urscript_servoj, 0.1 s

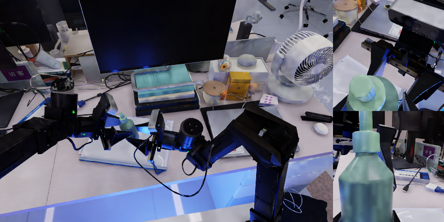R joints 35 106 36 78 -36 5, 296 37 172, 30 95 9, 95 -30 -1, 42. L joints -21 80 57 -16 47 27, 295 50 205, 19 -88 -43, -96 -26 11, 48. Camera -112 -8 714, 66 -11 -74, -16 -99 0
servoj([0.6054, 1.8508, 0.6207, 1.3669, -0.6295, 0.0865]) # right
rq_move(132) # right
servoj([-0.3716, 1.3911, 0.9916, -0.2777, 0.8238, 0.4689]) # left
rq_move(115) # left

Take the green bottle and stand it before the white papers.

servoj([0.6048, 1.8505, 0.6207, 1.3657, -0.6323, 0.0851]) # right
rq_move(255) # right
servoj([-0.3744, 1.3941, 0.9882, -0.2603, 0.8022, 0.4622]) # left
rq_move(244) # left
